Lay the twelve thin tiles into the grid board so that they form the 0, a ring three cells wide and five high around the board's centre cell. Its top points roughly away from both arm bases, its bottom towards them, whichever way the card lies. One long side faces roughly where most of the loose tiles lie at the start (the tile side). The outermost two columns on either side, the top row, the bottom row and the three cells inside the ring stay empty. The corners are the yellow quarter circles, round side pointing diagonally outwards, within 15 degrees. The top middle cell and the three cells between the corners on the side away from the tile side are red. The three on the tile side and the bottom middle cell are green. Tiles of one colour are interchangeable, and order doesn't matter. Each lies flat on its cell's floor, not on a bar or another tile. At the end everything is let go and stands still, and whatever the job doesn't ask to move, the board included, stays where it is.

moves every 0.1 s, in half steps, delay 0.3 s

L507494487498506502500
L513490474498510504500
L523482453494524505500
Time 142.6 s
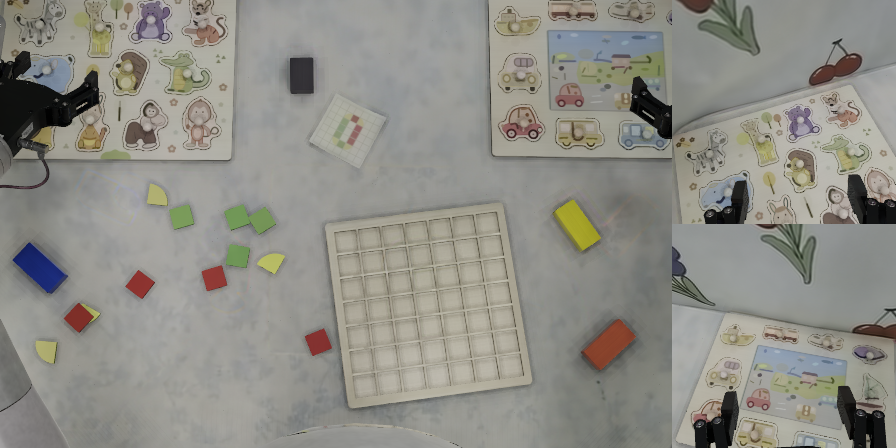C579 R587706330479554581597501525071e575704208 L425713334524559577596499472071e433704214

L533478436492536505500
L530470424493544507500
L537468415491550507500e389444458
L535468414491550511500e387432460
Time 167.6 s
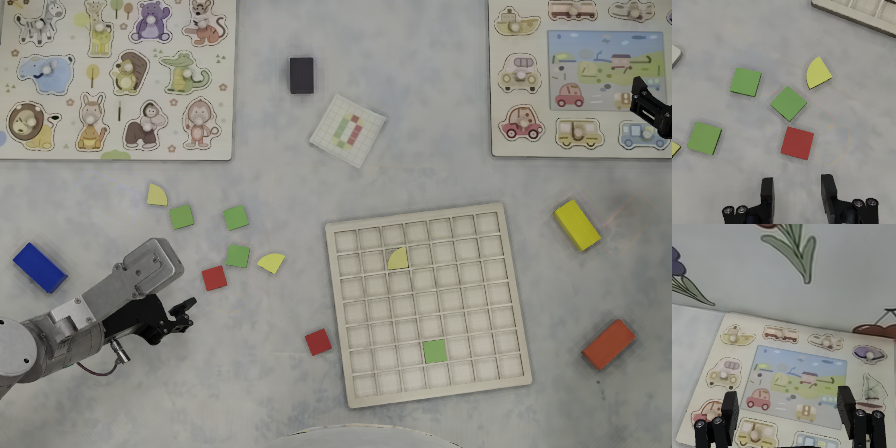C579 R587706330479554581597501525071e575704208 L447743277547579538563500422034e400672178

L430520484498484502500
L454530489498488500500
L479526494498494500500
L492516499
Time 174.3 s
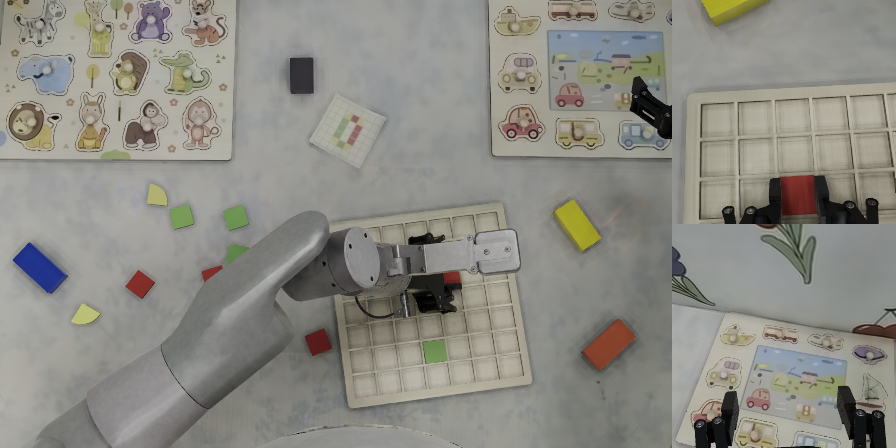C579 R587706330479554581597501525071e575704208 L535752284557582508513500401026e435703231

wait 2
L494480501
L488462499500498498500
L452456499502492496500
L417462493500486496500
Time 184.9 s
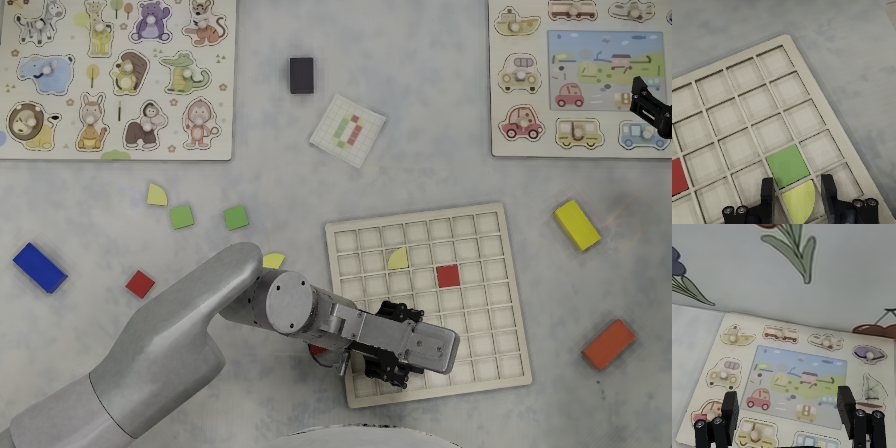C579 R587706330479554581597501525071e575704208 L524748261565575485477500403034e416698221

L382496525501454506500
L372506522497454508500
L376504524497454506500
L374504526499454506500
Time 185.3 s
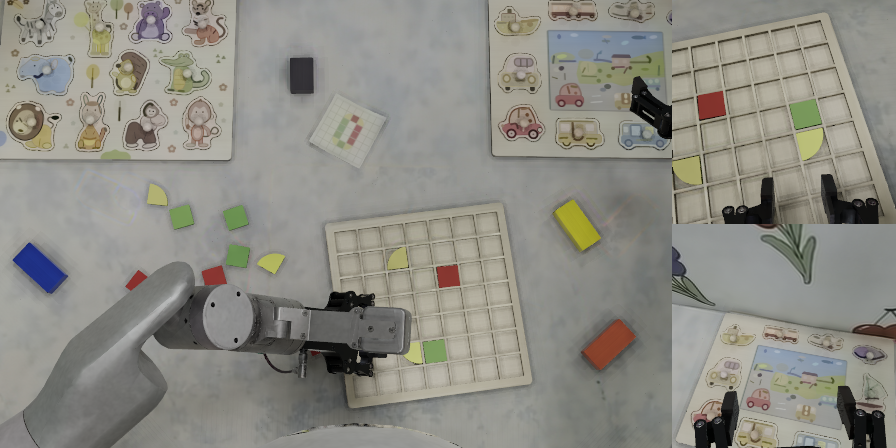C579 R587706330479554581597501525071e575704208 L506743266565576504506501400034e406691210

L374504522497454506500
L374504524497452506500
L374504526496452504500e517468420
L374504524496454504500e530480426
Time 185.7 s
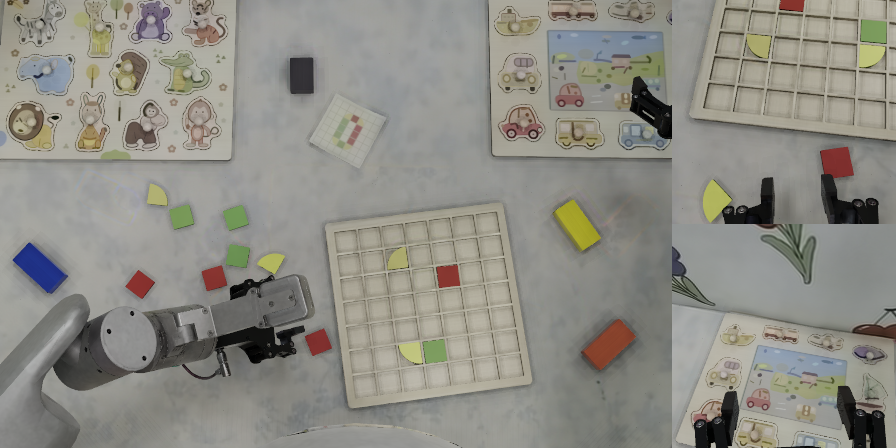C579 R587706330479554581597501525071e575704208 L484743272559578522534500406034e399682195

L374504524496452504500
L392508522496458504500
L408512520496464502500
L439520513498474502500
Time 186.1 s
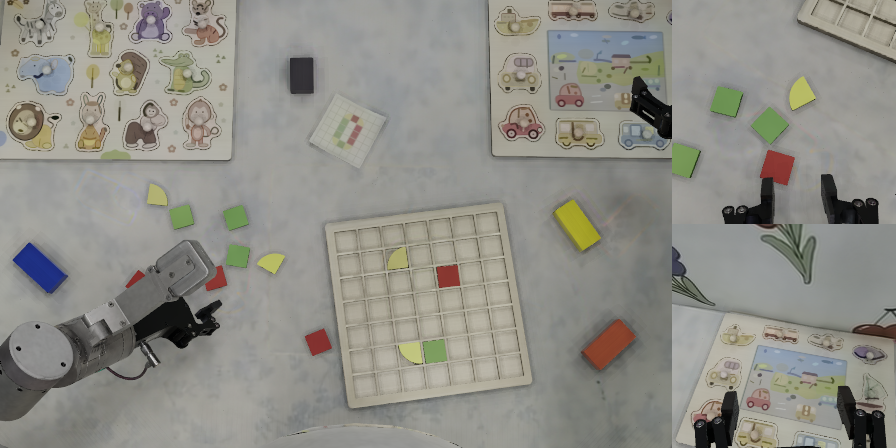C579 R587706330479554581597501525071e575704208 L455743279544580540567500426034e402676179

L461528508498482502500
L482524502498490500500
L492516503
L500508500
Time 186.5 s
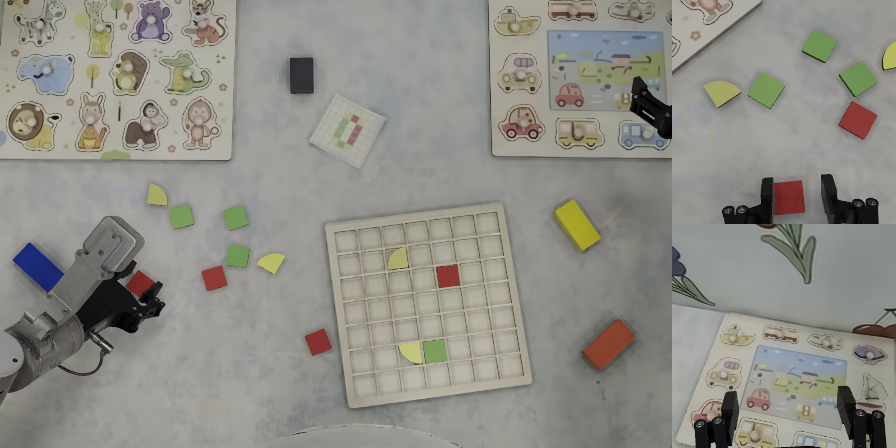C579 R587706330479554581597501525071e575704208 L442746282535582546579500439034e406676175

hold
hold
hold
L498514500
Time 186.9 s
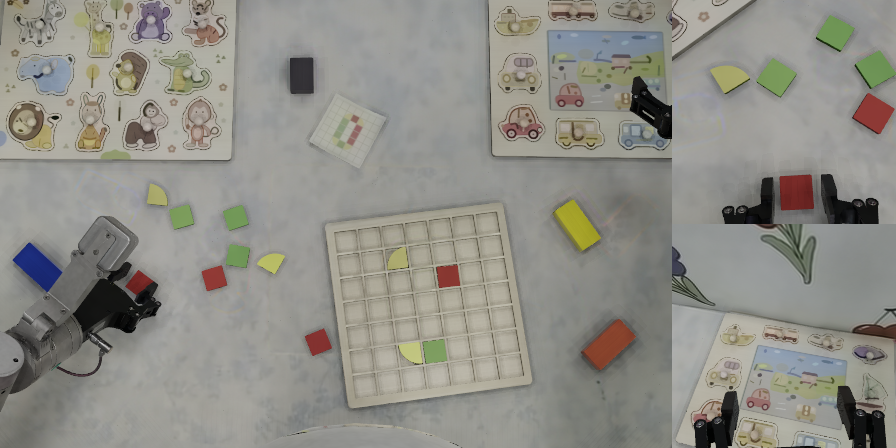C579 R587706330479554581597501525071e575704208 L440749282534582546581500441034e408677175

L498526500
L500524500
L500516500
L500510500
L500506500
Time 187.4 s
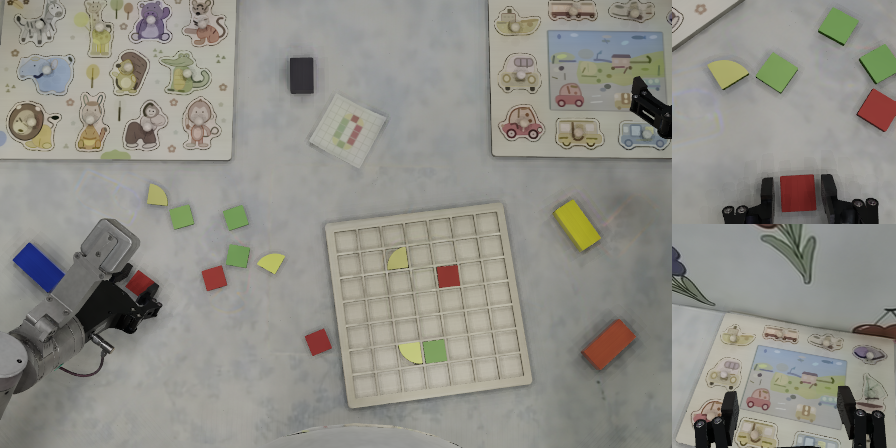C579 R587706330479554581597501525071e575704208 L440752282534582546581500441034e408678175

hold
hold
L500502500500500500486
L500502500500500500486
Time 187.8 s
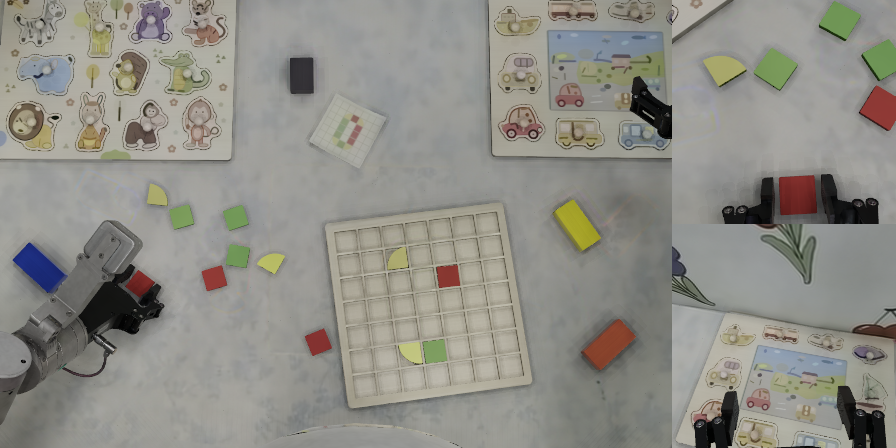C579 R587706330479554581597501525071e575704208 L440754282534582547581500441034e409679175

L498502500500500500491
hold
hold
hold
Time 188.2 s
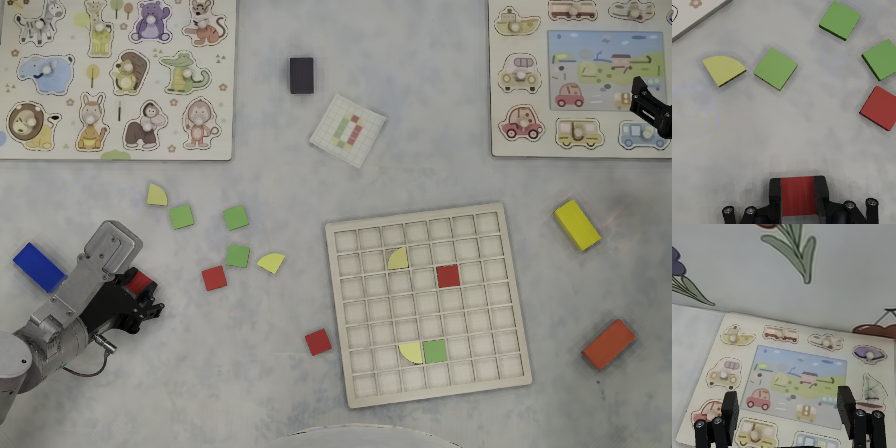C579 R587706330479554581597501525071e575704208 L440754282534582547581500441023e409679175

L500494500
L500488500
L500490500
L502494500
hold
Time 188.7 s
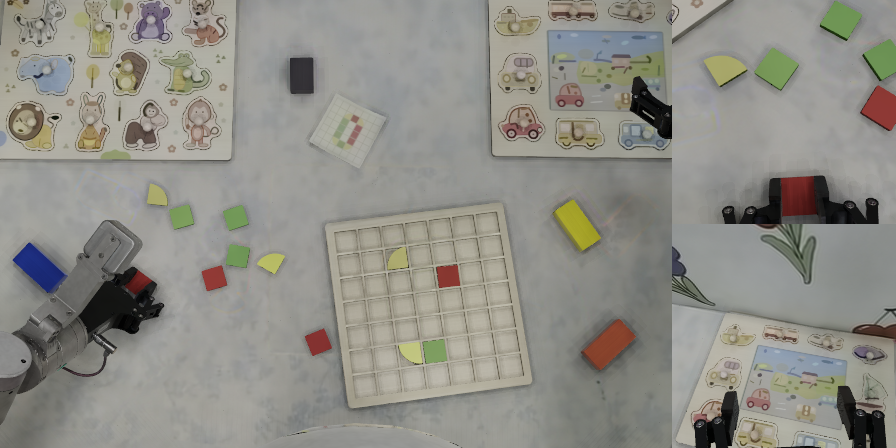C579 R587706330479554581597501525071e575704208 L440753282533582547581500442023e409679175

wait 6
L504482500500502500500
L510466501500504500500
L543456505500514500500
L571454508500524500500
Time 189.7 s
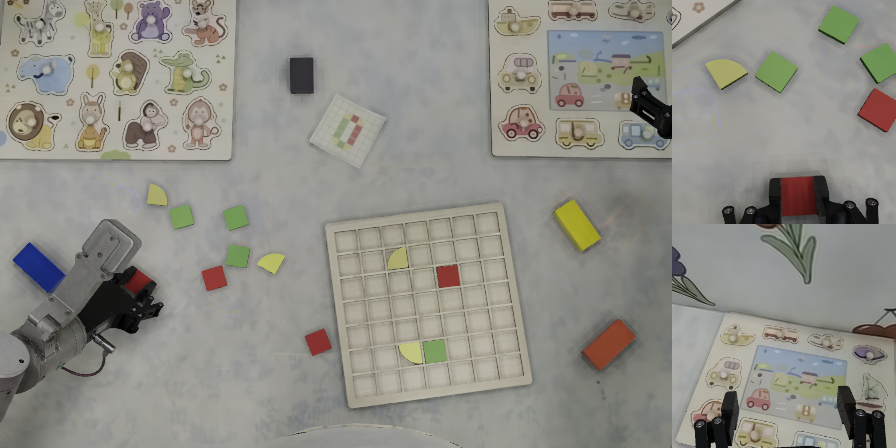C579 R587706330479554581597501525071e575704208 L441751282534582546581500441023e408678176

L604470514502530500500
L623490518502532500500
L633496519502532500500
L629496520504532500500
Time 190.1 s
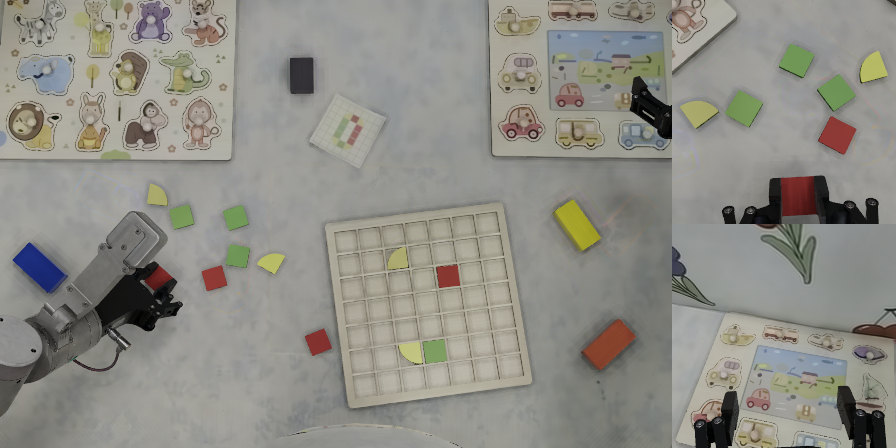C579 R587706330479554581597501525071e575704208 L454744283540582540572499430023e405680182

L631496520502534500500
L631496520502534500500
L631492523504532498500e548550605
L631494520502532498500e558544602
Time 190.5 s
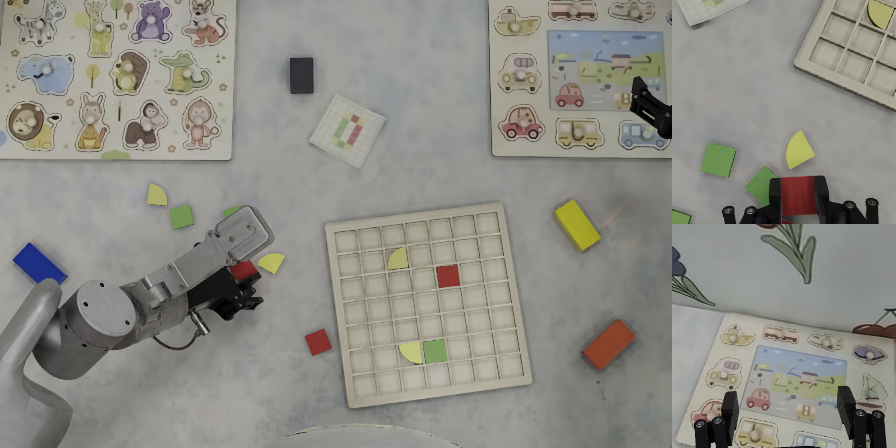C579 R587706330479554581597501525071e575704208 L480744285548583530554499416023e406689199

L633496519502532498500
L631496520502532500500
L608508516502528500500
L588520516502524500500
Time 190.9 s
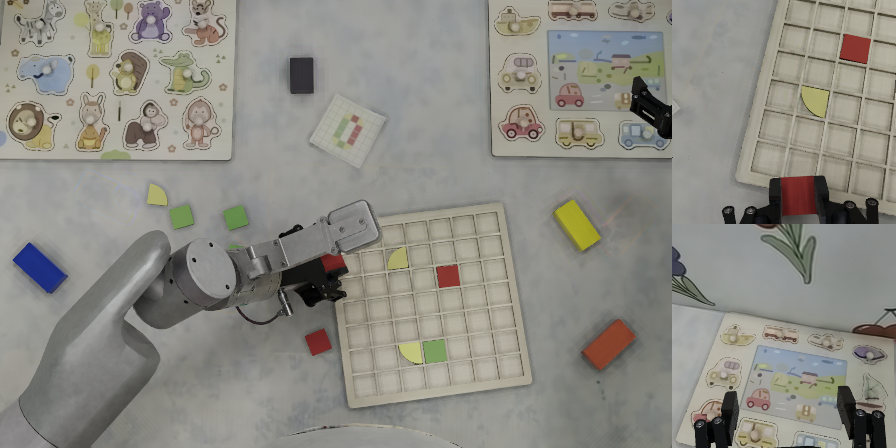C579 R587706330479554581597501525071e575704208 L503744287554582520536499407023e413697217

L555532510500518502500
L535532506502512500500
L513528505502506500500e518506500
L506518501
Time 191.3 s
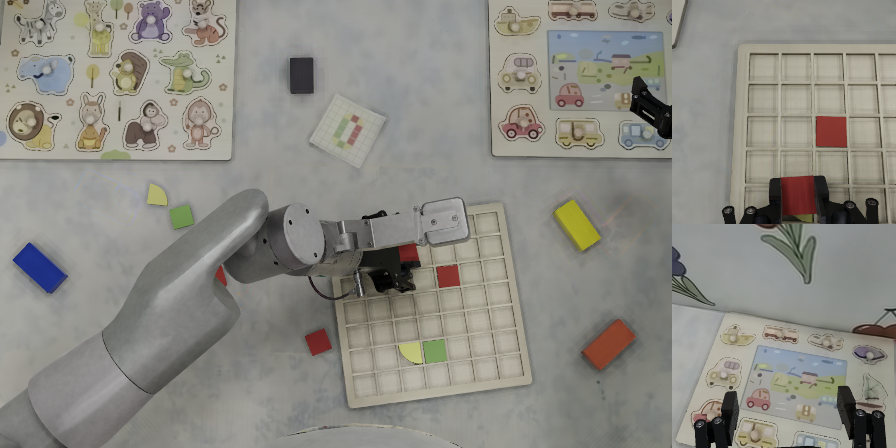C579 R587706330479554581597501525071e575704208 L525747290557582509516499401023e425700233

L504508500
hold
hold
hold
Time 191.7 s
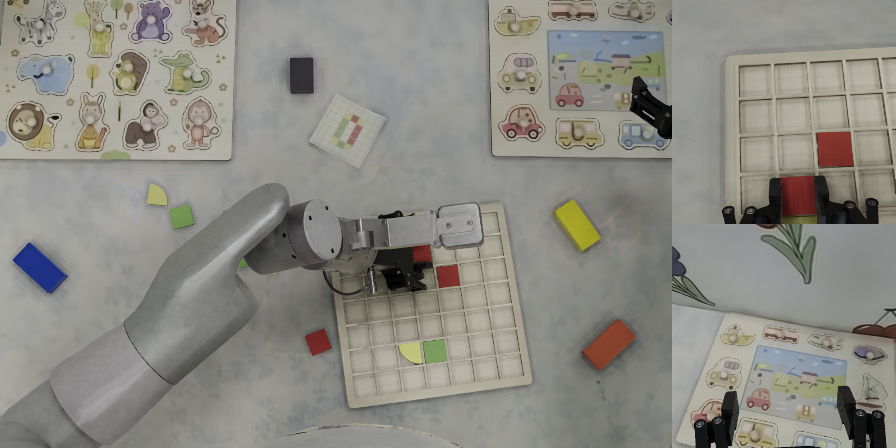C579 R587706330479554581597501525071e575704208 L526751290557582508514500401023e428701235

hold
L502500502
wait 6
L500500500500500500511
L500500500500500500511
L500500500500500500508
hold
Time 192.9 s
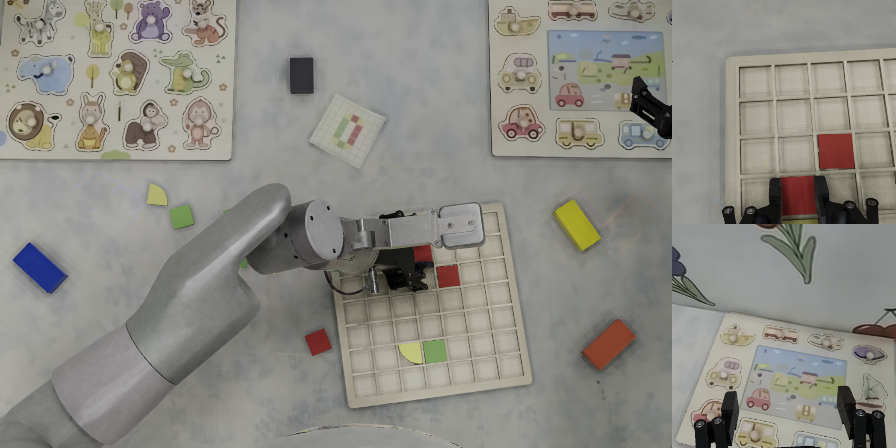C579 R587706330479554581597501525071e575704208 L527752290557582508514500401025e428701235

hold
hold
hold
L495480494500498500500
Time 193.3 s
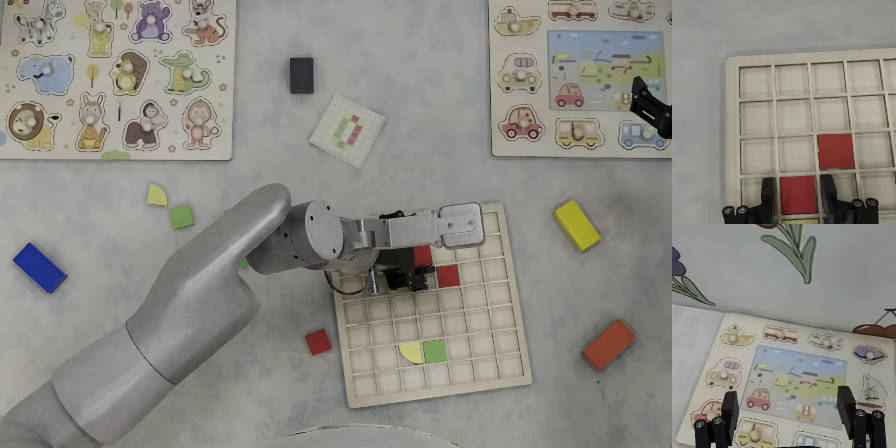C579 R587706330479554581597501525071e575704208 L527752290557582508514500401033e427701234

L489460491500496500500
L460458466500490500500
L431466443500484500500
L406486416498480500500
L395496405498478500500
L403508408496482500500
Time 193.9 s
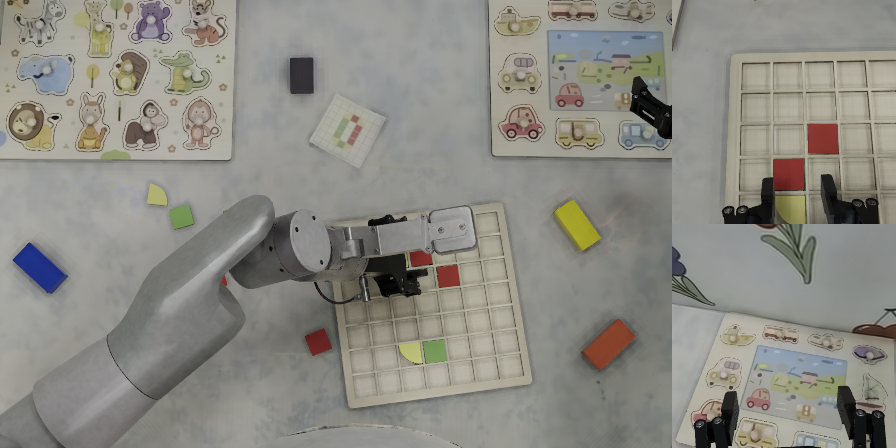C579 R587706330479554581597501525071e575704208 L521744287557582512519501402033e423700229

L419510423496484500500e457450370
L444520448498488500500e481462402
L464532462496490500500
L480528480
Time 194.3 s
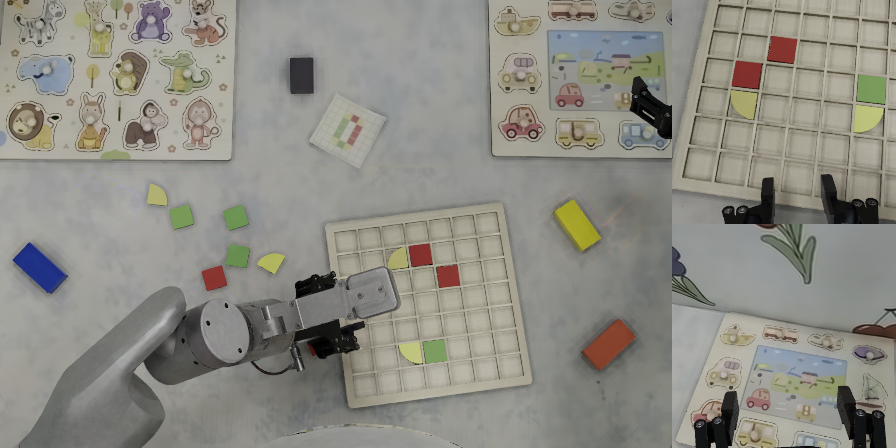C579 R587706330479554581597501525071e575704208 L500744270554582521534501406033e409693203

L493520489
L498508496
L500504496
hold
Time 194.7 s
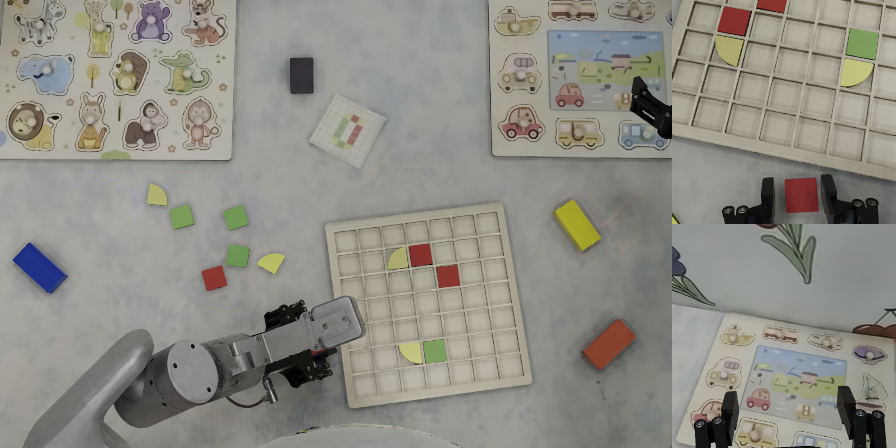C579 R587706330479554581597501525071e575704208 L496749265553582522538500408033e407689193

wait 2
L500512496
L499524494
L499524494
L500518496
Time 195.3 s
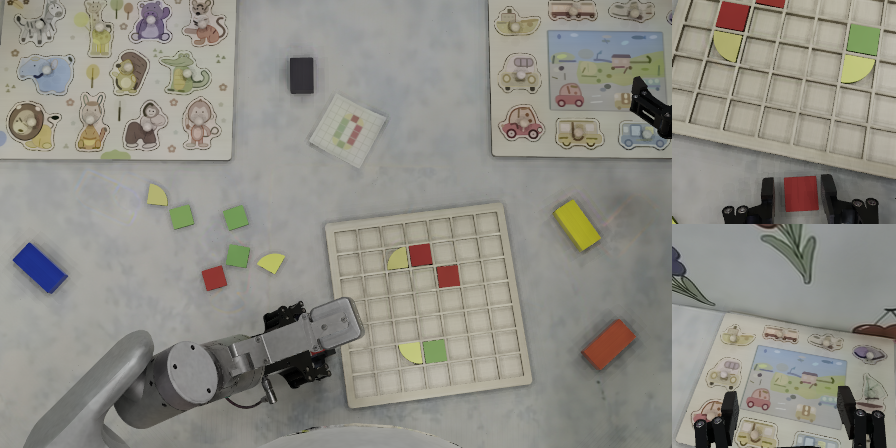C579 R587706330479554581597501525071e575704208 L495750265553582522538500408033e408689192

L500510498
L502506498
hold
hold
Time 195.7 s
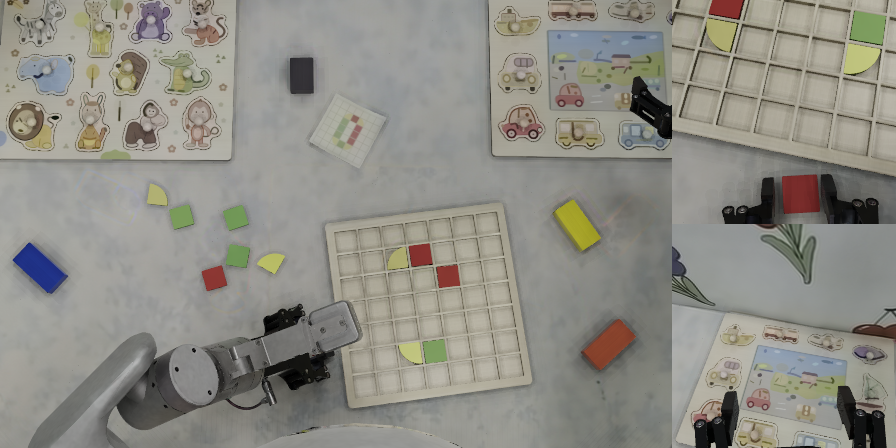C579 R587706330479554581597501525071e575704208 L495753264553582522538500408033e408689191

L500502498500500500486
L500502498500500500486
L500502498500500500491
hold
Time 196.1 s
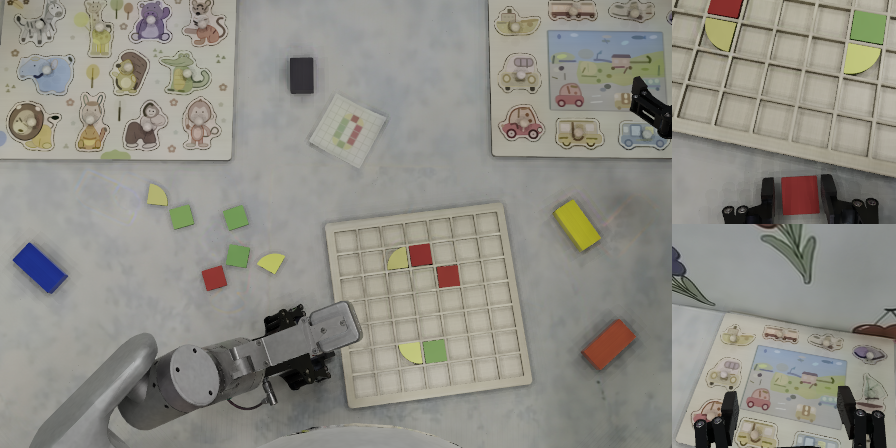C579 R587706330479554581597501525071e575704208 L495754264553582522538500408029e408689191

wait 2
L500494498
L500488498
L500490502
L500494502
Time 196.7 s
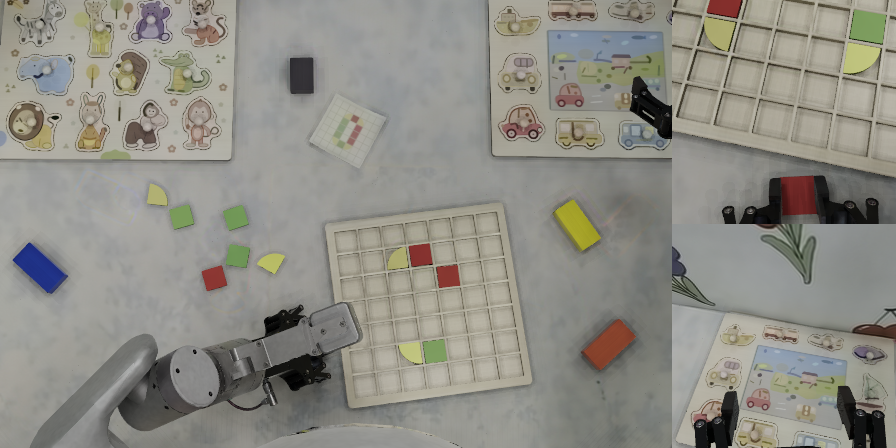C579 R587706330479554581597501525071e575704208 L495754264553582522538500408023e408689191

hold
hold
hold
hold
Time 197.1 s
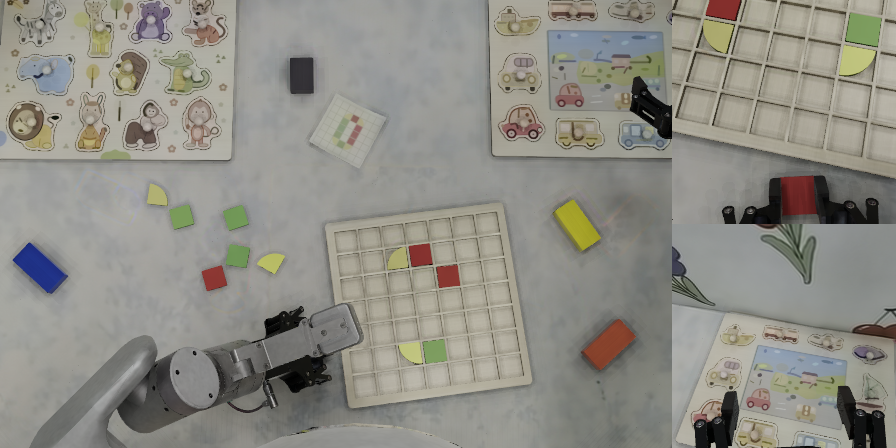C579 R587706330479554581597501525071e575704208 L495752264553582522538500408023e408689192

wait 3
L502484502
L506468503500502500500
L538456514500508500500
L565452521502514500500
L596466533504516498500
L611486538502518498500
L619496539502520498500
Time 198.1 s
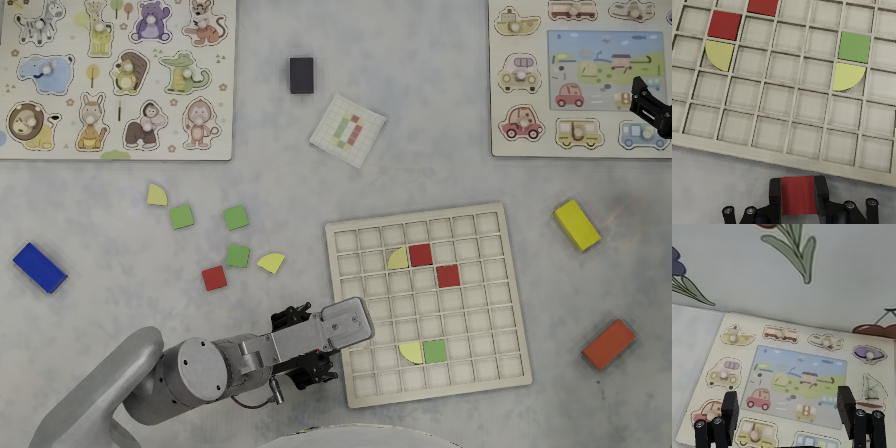C579 R587706330479554581597501525071e575704208 L501745266553583519534499406023e411693199

L617496541502518498500e593538590
L598510533502516500500e586526563
L581522525500514498500
L550532515500510500500
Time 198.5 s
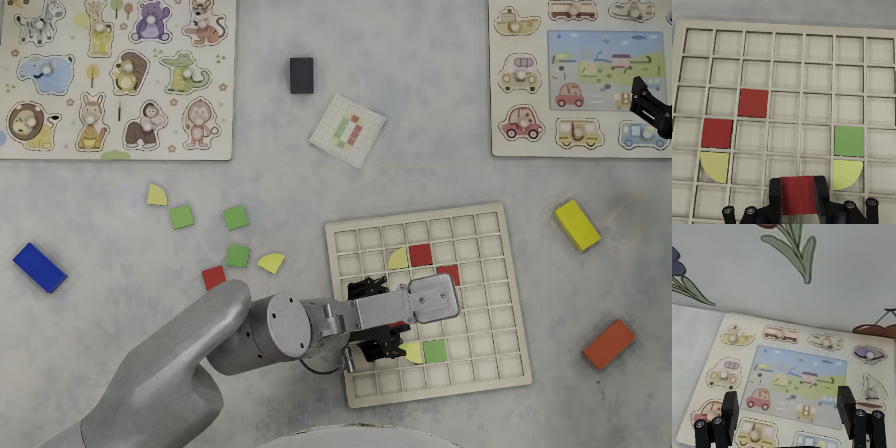C579 R587706330479554581597501525071e575704208 L521744272556582513523500403023e422701215

L529532509500506500500
L514526502
L506516499
L504506498
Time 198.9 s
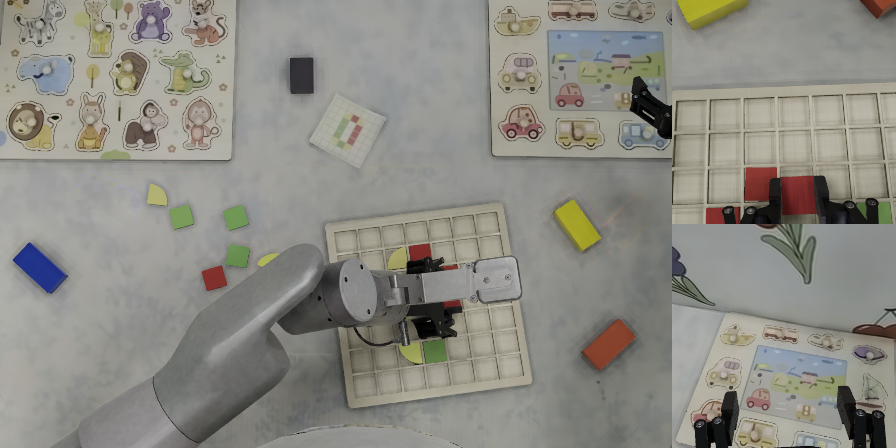C579 R587706330479554581597501525071e575704208 L535750277557582509514500401023e434704224

L504502498
hold
hold
hold
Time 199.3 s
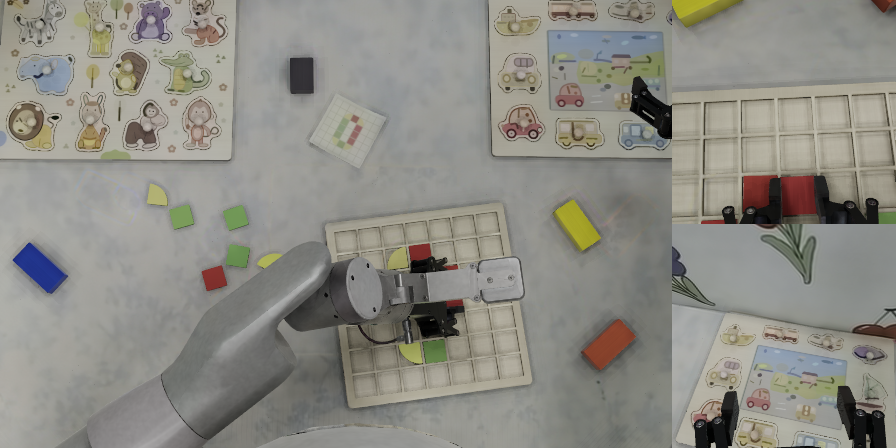C579 R587706330479554581597501525071e575704208 L536752277557582508514500401023e435704224

L502502498
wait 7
L500500500500502500511
L500500500500502500511
L500500500500500500508
hold
hold
hold
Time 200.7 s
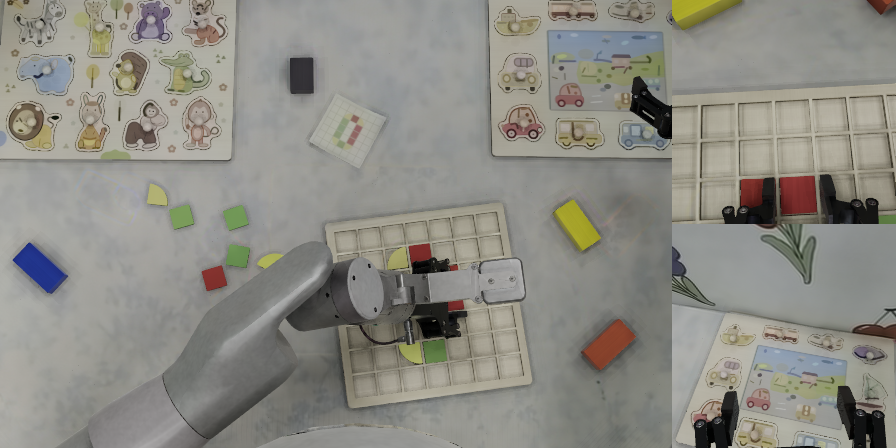C579 R587706330479554581597501525071e575704208 L536752277557582508514500401033e436704225

hold
L494484503500498500500
L488466503500494500500
L456458507500486500500
L426460508502478500500
L396480508500474500500e450490427
